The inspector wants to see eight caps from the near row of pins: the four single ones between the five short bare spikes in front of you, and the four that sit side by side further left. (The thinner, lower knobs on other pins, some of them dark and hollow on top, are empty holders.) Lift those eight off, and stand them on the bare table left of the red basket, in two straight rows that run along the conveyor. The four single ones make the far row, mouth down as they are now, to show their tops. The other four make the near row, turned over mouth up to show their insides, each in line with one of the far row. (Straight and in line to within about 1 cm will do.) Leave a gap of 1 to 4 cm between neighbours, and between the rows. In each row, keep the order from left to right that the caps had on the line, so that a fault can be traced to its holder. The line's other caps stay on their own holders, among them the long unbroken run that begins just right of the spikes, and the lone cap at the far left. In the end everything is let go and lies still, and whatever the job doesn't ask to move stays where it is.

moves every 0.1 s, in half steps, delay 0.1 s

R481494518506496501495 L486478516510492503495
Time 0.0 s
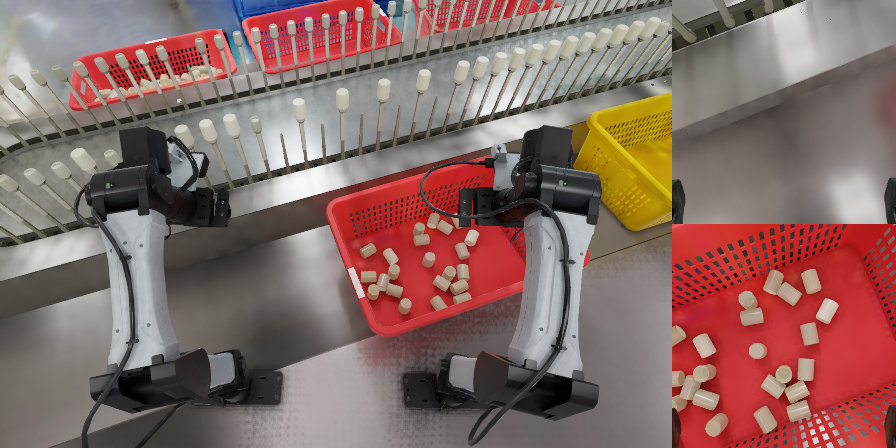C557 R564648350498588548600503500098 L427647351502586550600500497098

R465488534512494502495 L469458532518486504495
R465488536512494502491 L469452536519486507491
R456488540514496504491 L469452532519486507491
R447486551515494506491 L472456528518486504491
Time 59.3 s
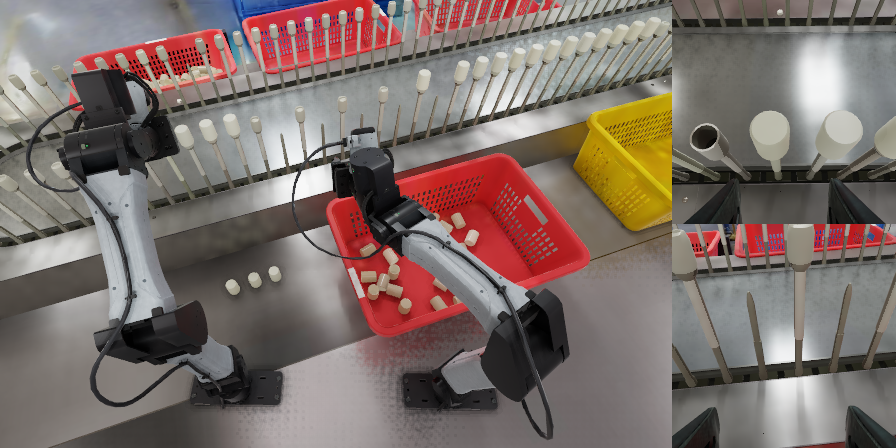C557 R502645387476532592597502525061 L407623378475560576595499532043

R551454523
R547460523504498499500
R552466529503498496500
R567468540501502494500
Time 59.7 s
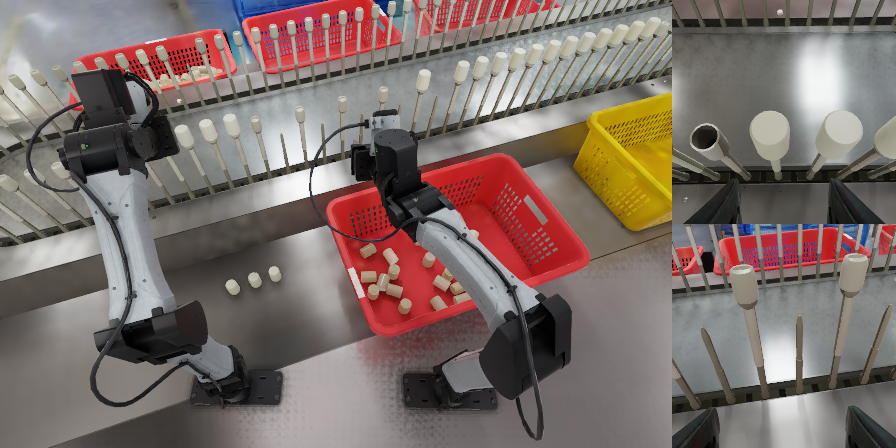C557 R512639393480530593598503520061 L407623378475560576595499532043

R548476531
R546476531501498496500
R552474533501498496500
R567470542501502496500
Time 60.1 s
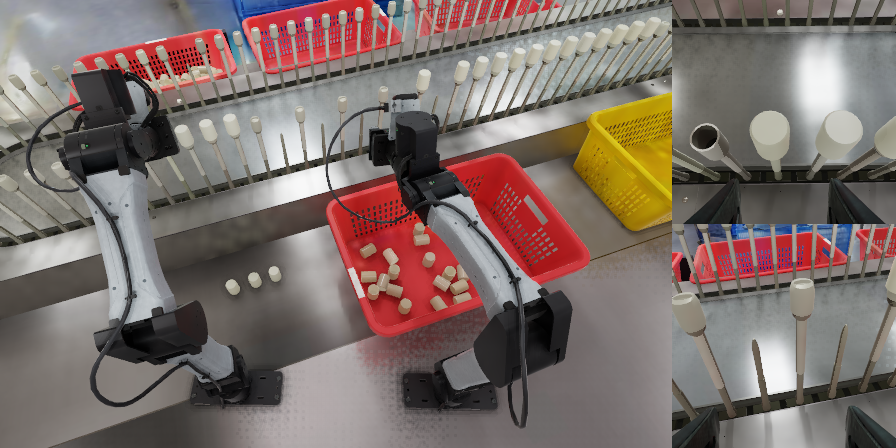C557 R522635399484530594599502516061 L407623378475560576595499532043

R549476529
R547476527501498494500
R552474531499498494500
R567468540501500494500
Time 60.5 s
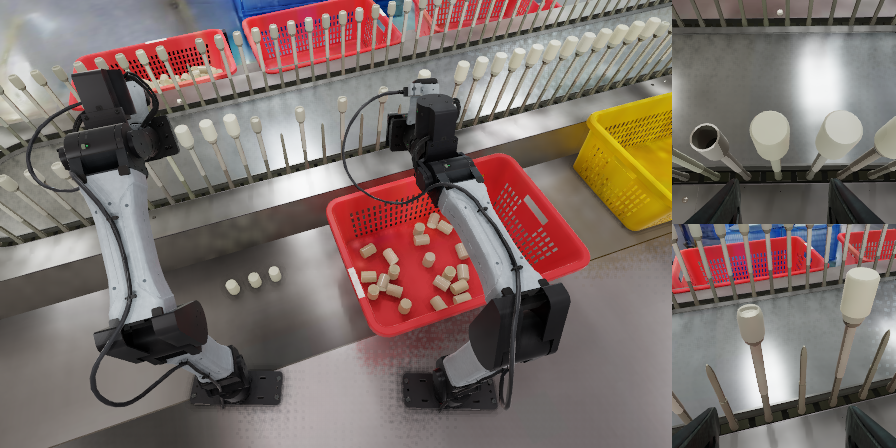C557 R531632406489531594599501512061 L407623378475560575595499532043

R547476527
R538484531501498494500
R540486544
R547486553501498494500
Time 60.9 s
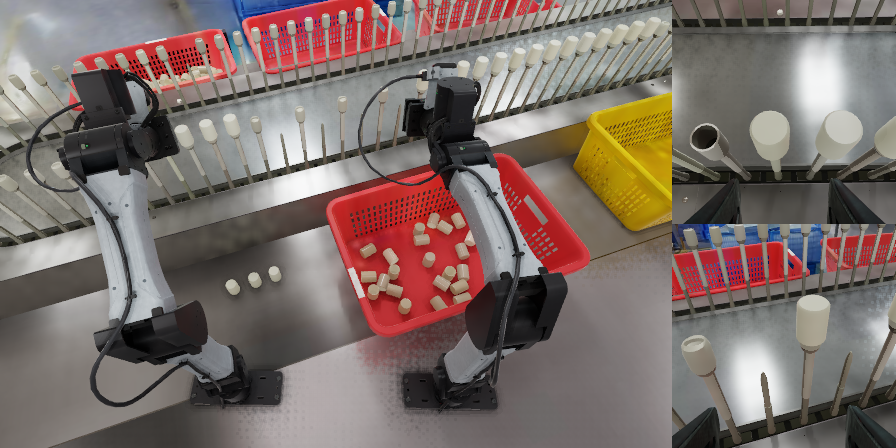C557 R539629413491530595600501509061 L407623378475560576595499532043

R540500562
R519508567499496496500
R505512565499492496500
R504512545499494496500
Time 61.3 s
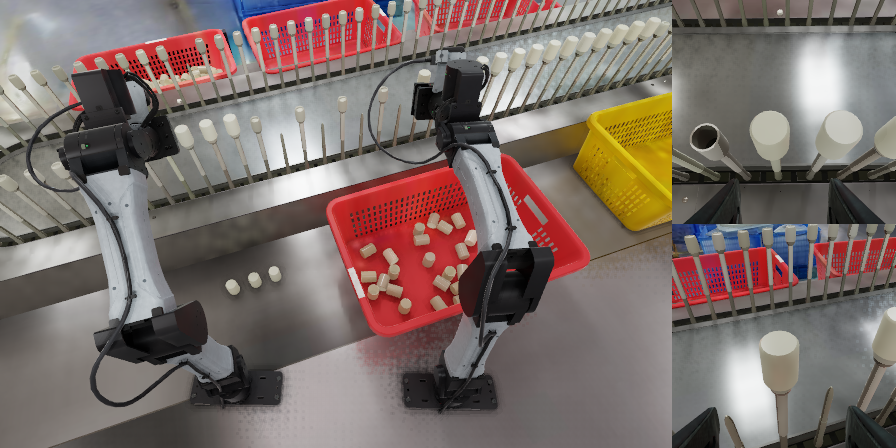C557 R543630425493531595600500507061 L407623378475560576595499532043

R507508535501494496500
R508498529501494496500
R508498529501494496500
R509502525501494496500
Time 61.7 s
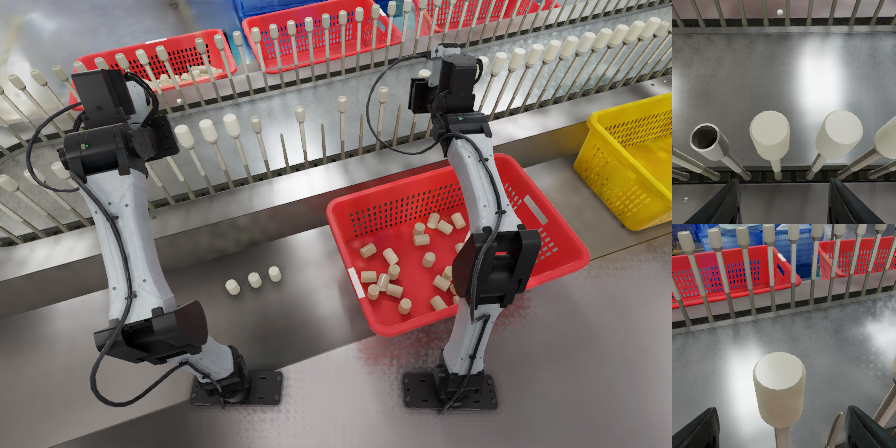C557 R543632431493531595600500508061 L407623378475560576595499532043

R507506521499496496500
R506504517
R504502513500498498500
R502500512
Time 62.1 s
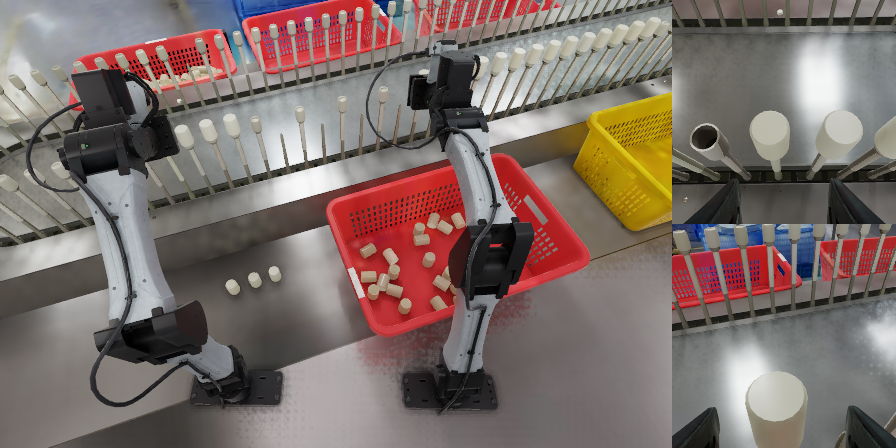C557 R543633435492531595600499508061 L407623378475560576595499532043

R500500514500500500500
R500500514
R503502506
R504502503
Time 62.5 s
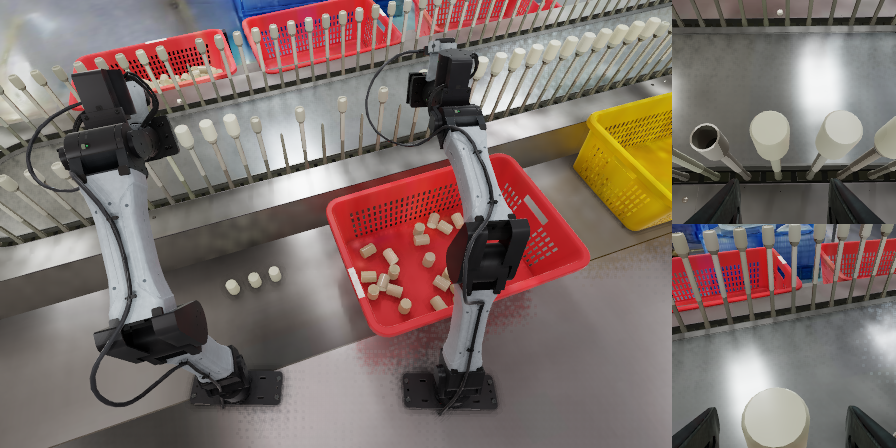C557 R543634437492531595600499508061 L407623378475560576595499532043

R504500501
R504498499
R504500499
hold
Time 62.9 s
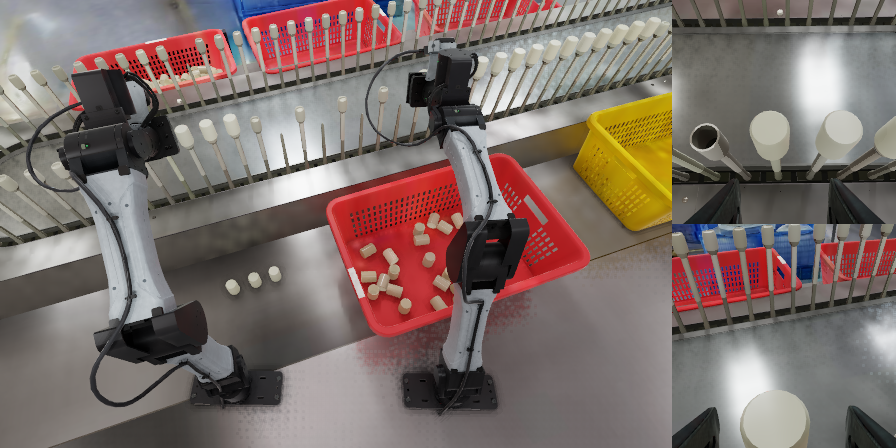C557 R543634437492530595600499508061 L407623378475560576595499532043

hold
R504500499
hold
hold
hold
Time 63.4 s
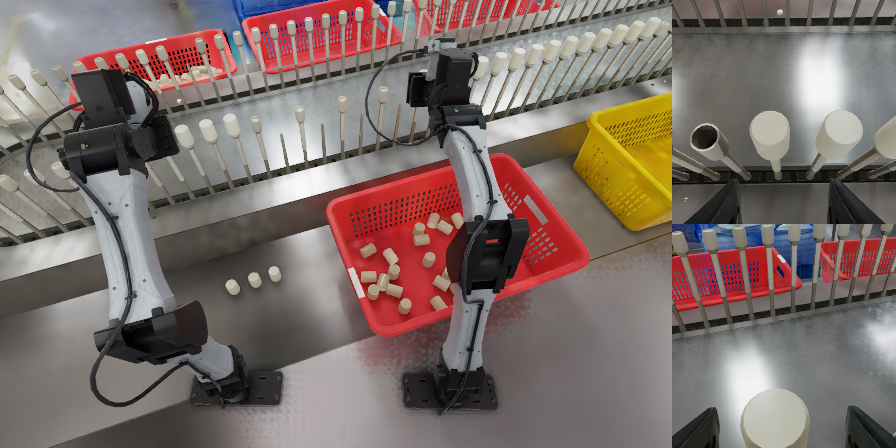C557 R543633437492531595600499508061 L407623378475560576595499532043

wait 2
R500500500500500500495
R500500500500500500495
R500500500500500500491
R500500500500500500491
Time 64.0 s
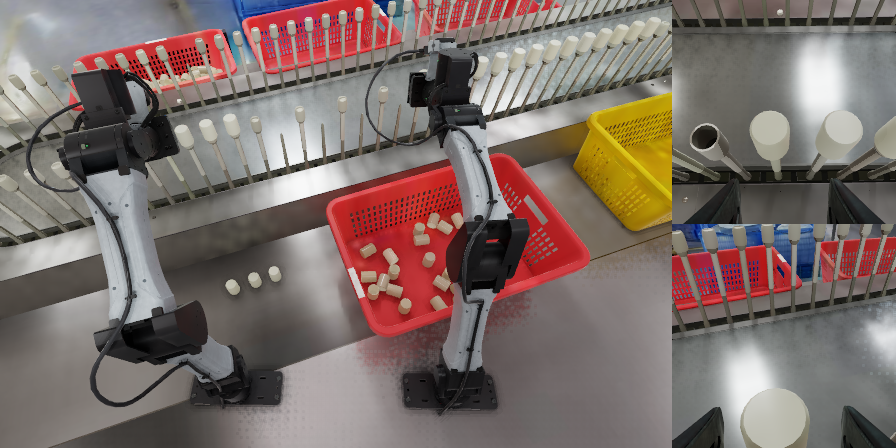C557 R543634437492531595600499508053 L407623378475560576595499532043

R500500500500500500491
R500500500500500500491
R500500500500500500491
R500500500500500500491
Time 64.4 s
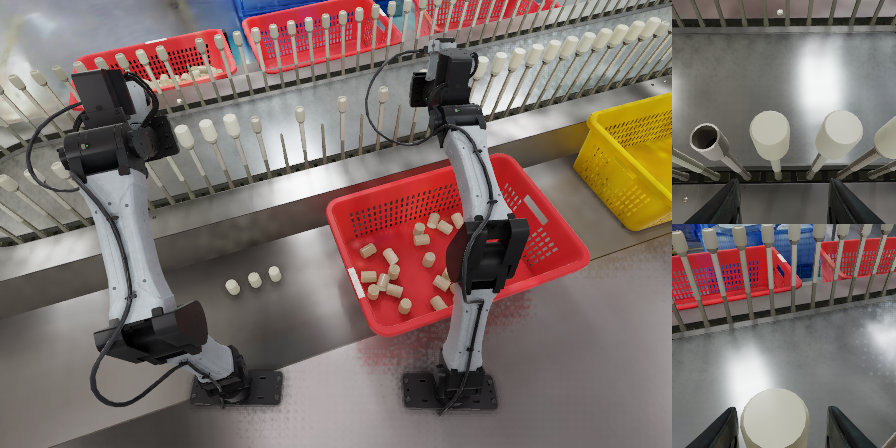C557 R543634437492531595600499508039 L407623378475560576595499532043

R500500500500500500491
R500500500500500500491
R500500500500500500491
R500500500500500500491
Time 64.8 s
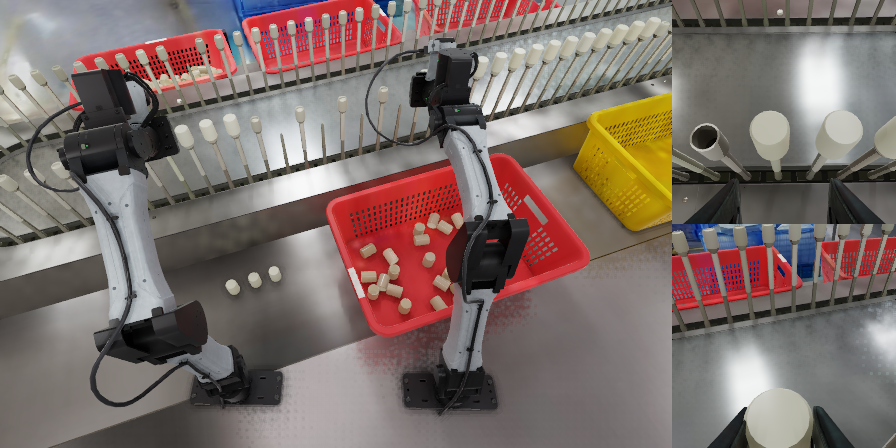C557 R543634437492531595600500509027 L407623378475560576595499532043

R502500500500500498491
R500500500500500498495
R500500500500500500495
R500500500500500500495
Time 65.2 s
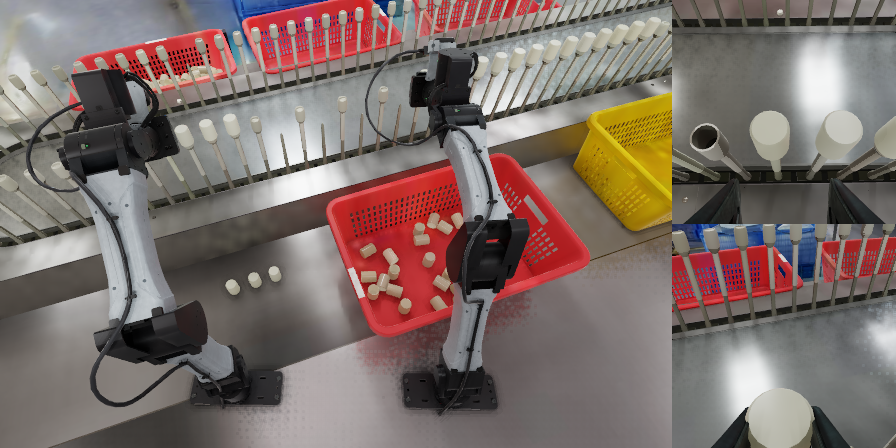C557 R543634437492531595600500509027 L407623378475560576595499532043

R502500500500500498506
R500480500504500499500
R500462500506500499500
R501442490512500500500
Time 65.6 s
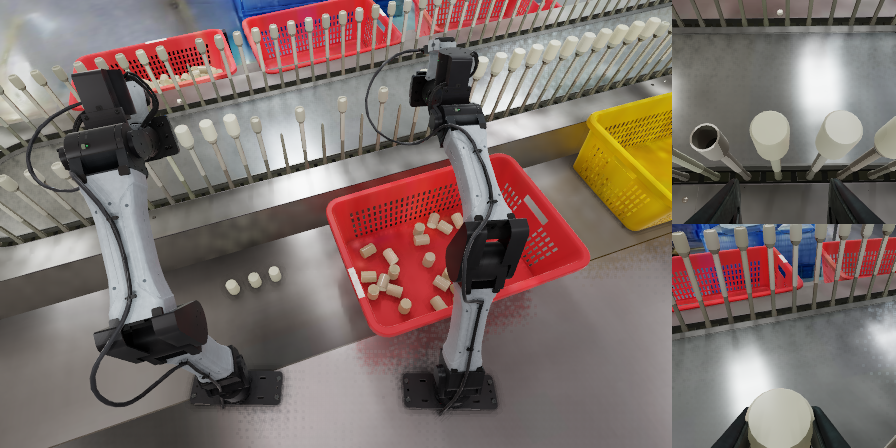C557 R543632437492531595600500509027 L407623378475560576595499532043

R502432482518500500500
R496436457520500501500
R487428432524498501500
R490428426520500501500
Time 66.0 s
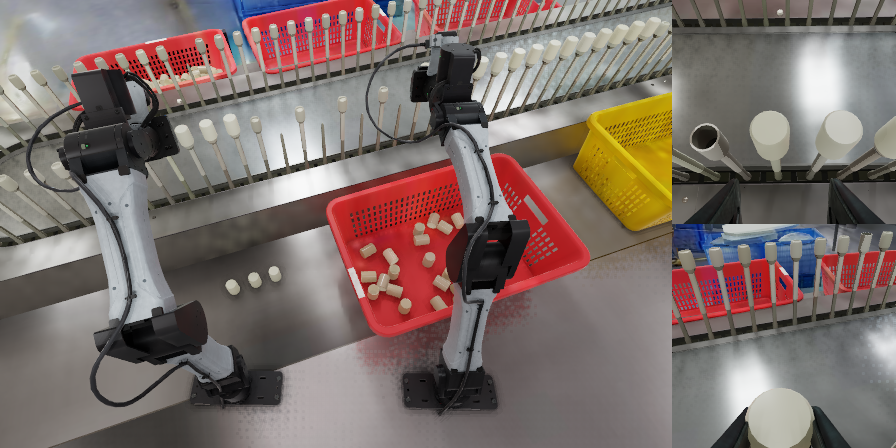C557 R543628435492524597600499509027 L407623378475560576595499532043

R474442414512498500500
R458464411508494499500
R446486410502492500500
R461488432
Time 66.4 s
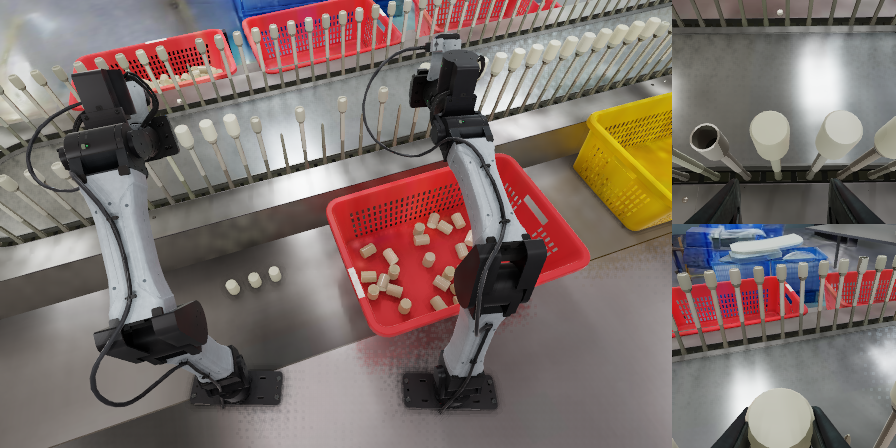C557 R537623423489521597599499512027 L407623378475560576595499532043

R463486432
R462490426504498501500
R451494415502496500500
R465486431
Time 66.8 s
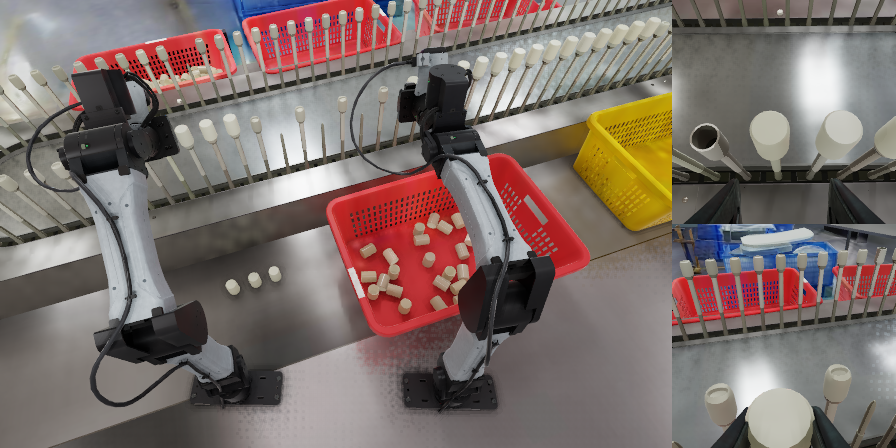C557 R530625414486523596599498515027 L407623378475560576595499532043

R465488433504498503500
R459500432
R446510424500498502500
R462500438
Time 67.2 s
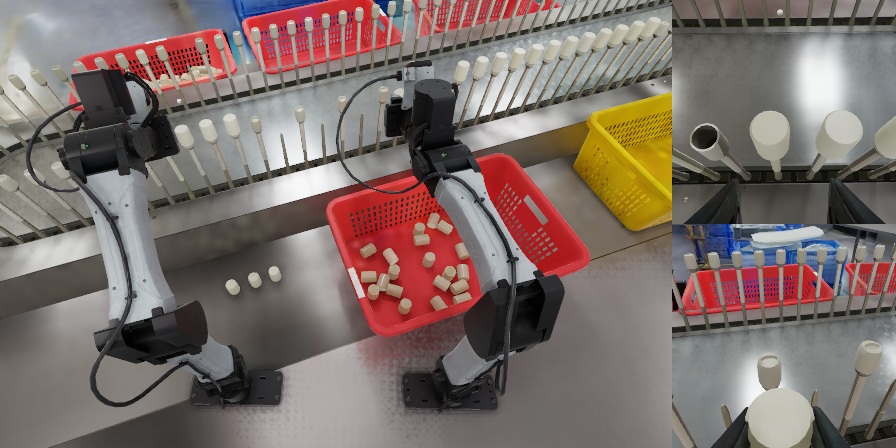C557 R521626405483524596598497518027 L407623378475560576595499532043

R467500443
R464510441502504502500
R447520432500500502500
R465510447
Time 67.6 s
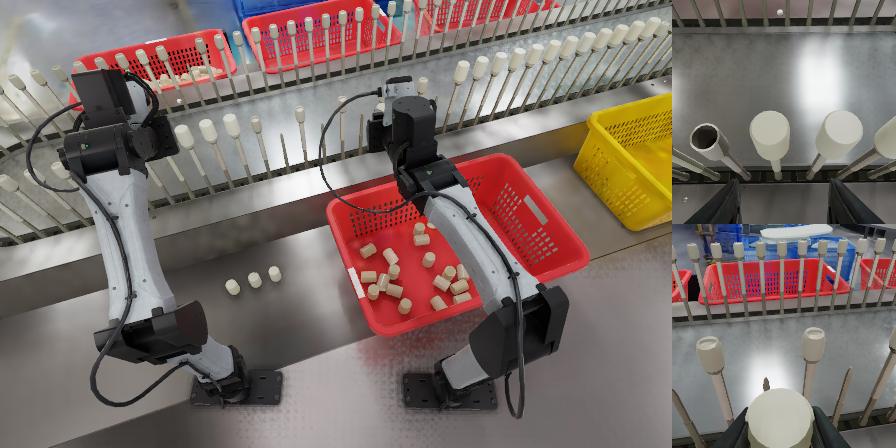C557 R512628397481525595598497521027 L407623378475560576595499532043

R469508449
R465512447501506504500
R450522437
R468514451502504502500
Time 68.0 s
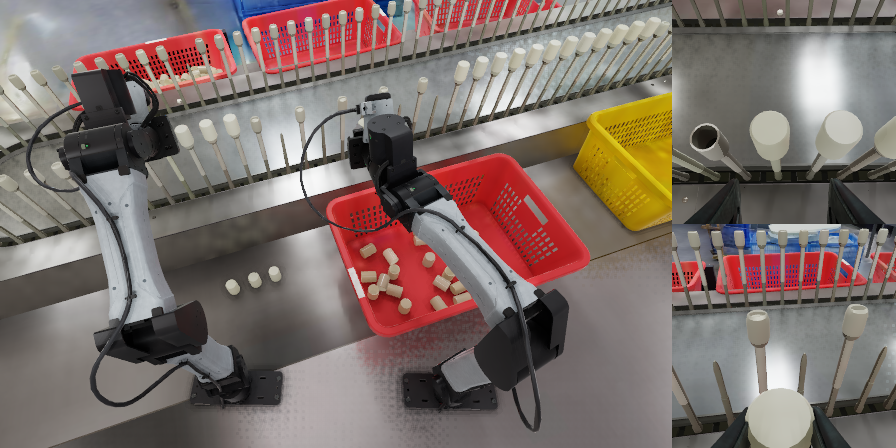C557 R503632390479526594597497522027 L407623378475560576595499532043

R474512452502506502500
R471514450501506504500
R454518437501502504500
R470512452
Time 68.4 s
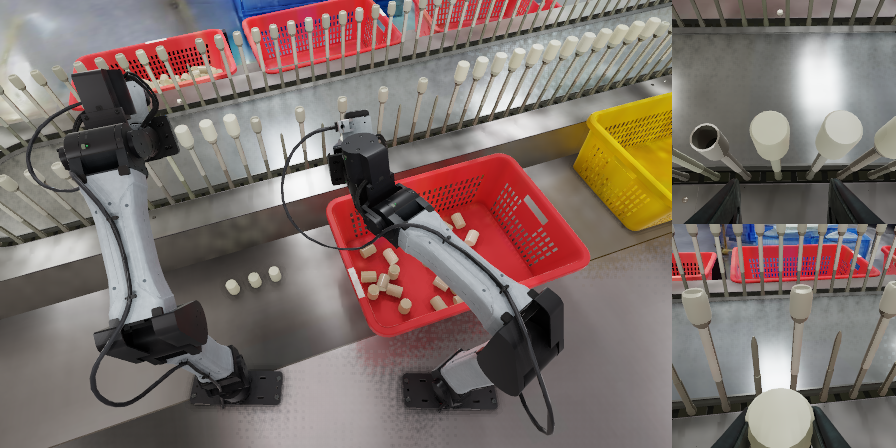C557 R494636384478527594597496524027 L407623378475560576595499532043

R474514454501506504500
R468514451501506504500
R454524441499504504500
R472522456
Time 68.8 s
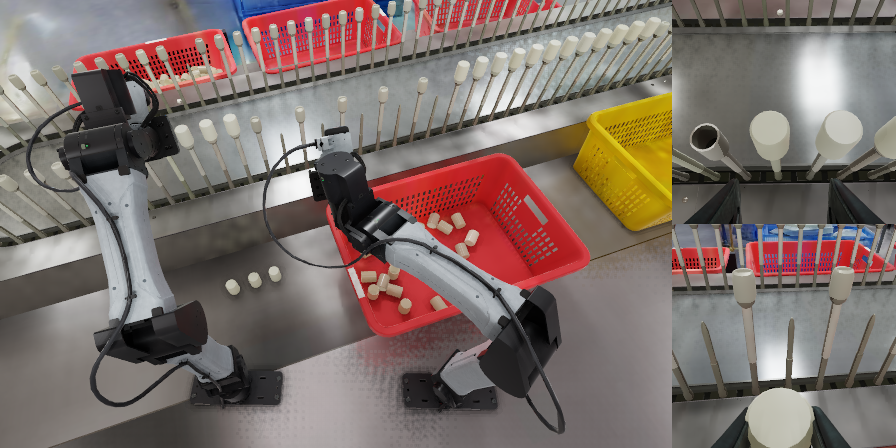C557 R485638376477527594597496525027 L407623378475560576595499532043

R473532462498506502500
R467544461498506502500
R450556453496504499500
R466552465496504497500
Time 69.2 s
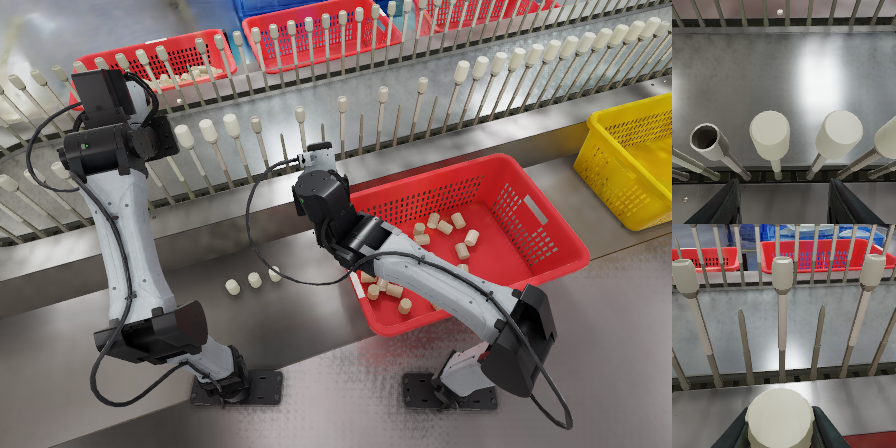C557 R477641370476527593597497526027 L407623378475560576595499532043

R472556468496506499500 L498500500
R474558466498506500500
R461572458 L498500498500500502500
R474562468496504497500
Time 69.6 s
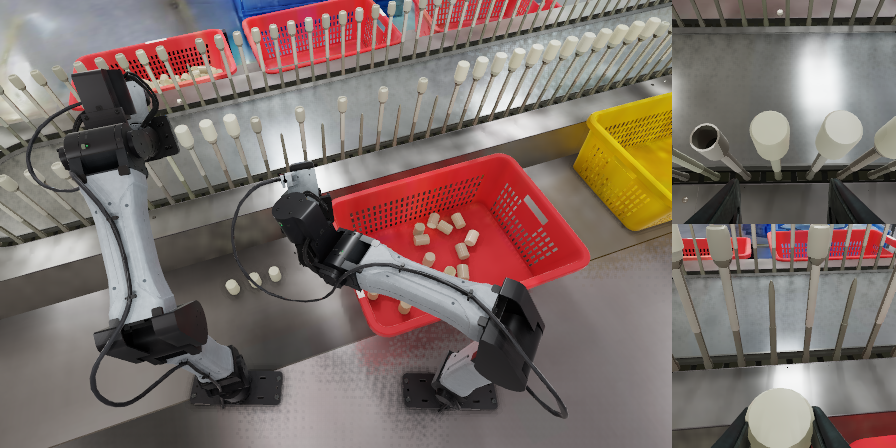C557 R470648364476527593596497526027 L407623378475560576595499532043

R483568474 L496500497
R487572474498504500500 L496500497
R480588467 L494500497499498504500
R487576474 L494500497
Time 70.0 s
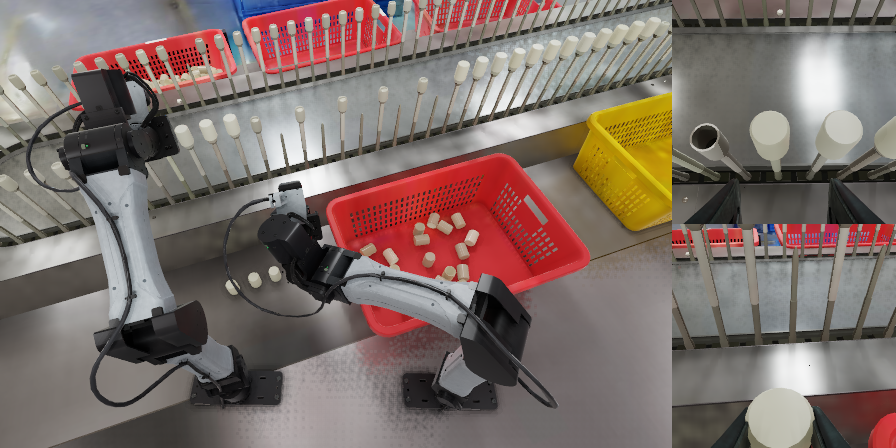C557 R465657360475528593596498526027 L407623378475560576595499532043

R495578479 L485514508
R498578482 L475526519
R497596477 L467540522
R501582480497502495500 L476532515
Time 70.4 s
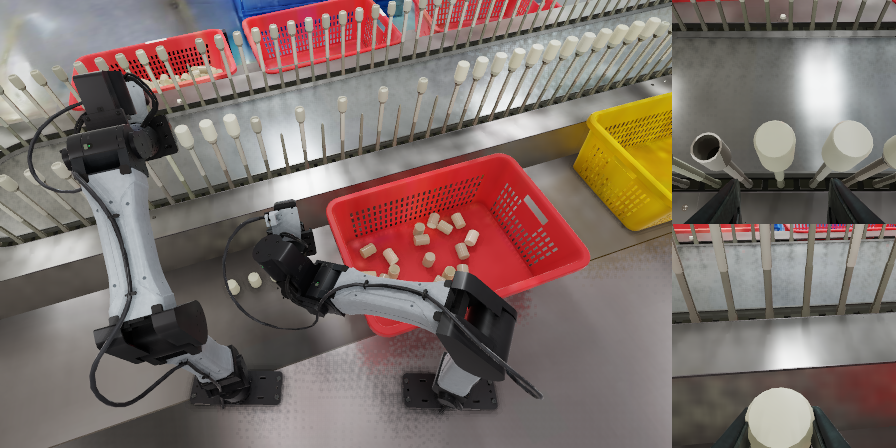C557 R462668358475528593596498526027 L403625380473559576594500534043

R508582483497502495500 L483534518495502503500
R512578487 L486534528495502503500
R514598486497502495500 L485542534494502503500
R514584484495502491500 L486538528494502503500
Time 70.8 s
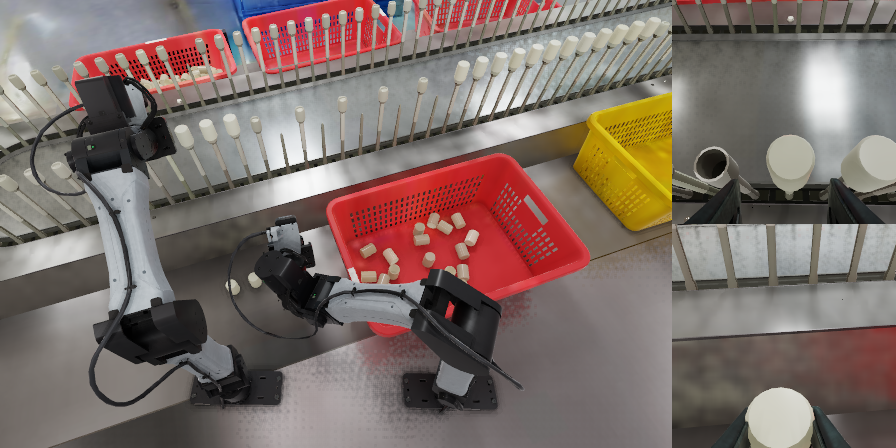C557 R462680357475528593597498526027 L401628384472558576594501534043

R516582484497502492500 L492538525494502499500
R514578486 L497534524494504497500
R518598484499502494500 L500532526497504494500
R521610483497502490500 L501530522497504494500
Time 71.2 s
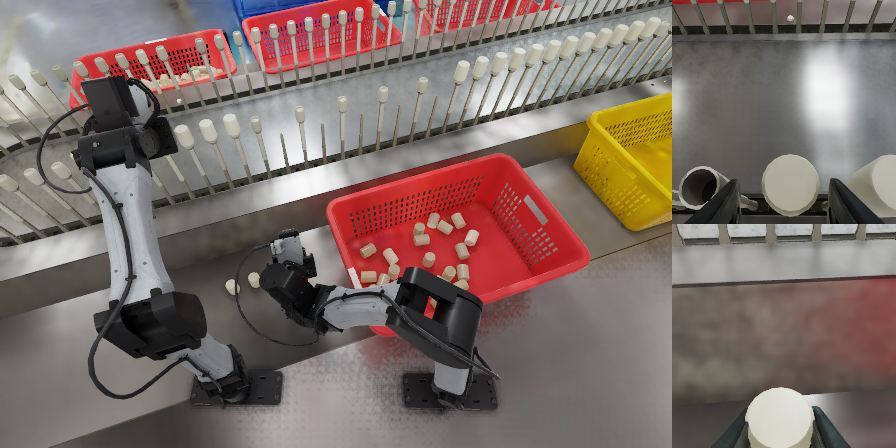C557 R462692357476529593597498526027 L400631387472558576594501534043

R521602481497502492500 L502526514497504495500
R521588481497502494500 L501522510
R521568483497502494500 L501520508
R520554485 L501518508
